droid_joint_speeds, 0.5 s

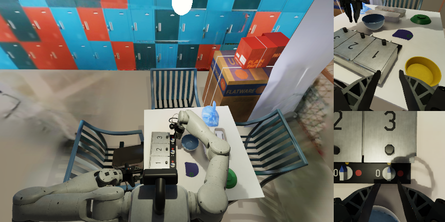R joints -16 -65 2 -54 11 26 69, 536 -105 86, 1 23 -97, 100 -3 0, 34. L joints 64 5 -12 -134 -45 -4 -9, 245 113 140, 35 -74 -58, -90 -43 0, 35. Camera -123 -10 1219, 62 -2 -78, -1 -100 2

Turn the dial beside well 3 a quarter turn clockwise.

[-0.04, -0.05, -0.01, 0.06, 0.00, -0.02, -0.04, 0.60, 0.00, 0.00, 0.00, 0.00, 0.00, 0.00, 0.00, 0.56]
